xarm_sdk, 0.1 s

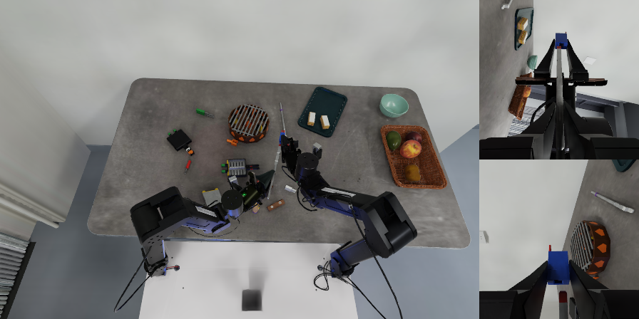R 410 -120 176, 95 27 -19, -14 -19 -97, 24. L 268 -72 185, 72 -70 3, 16 20 97, 7. Camera -126 47 979, 49 -1 -87, 1 -100 2
right.set_servo_cartesian([409.8, -119.9, 176.0, -100.9, -7.9, -72.7])
right.set_gripper_position(232)
left.set_servo_cartesian([267.9, -71.9, 184.6, 88.5, 14.6, 45.4])
left.set_gripper_position(73)

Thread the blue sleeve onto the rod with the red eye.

right.set_servo_cartesian([409.9, -120.1, 175.7, -100.9, -7.9, -72.7])
right.set_gripper_position(0)
left.set_servo_cartesian([270.8, -74.1, 188.2, 88.2, 14.3, 45.6])
left.set_gripper_position(0)
